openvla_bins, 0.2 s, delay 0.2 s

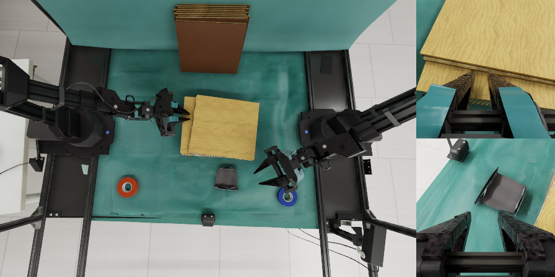R 176 134 680, -77 46 44, -40 -89 23, 34. L -77 -81 728, 83 3 56, 8 98 -17, 16. Camera 794, 2 -17 -98

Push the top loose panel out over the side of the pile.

140 114 132 156 109 133 139 128 131 131 128 129 130 0
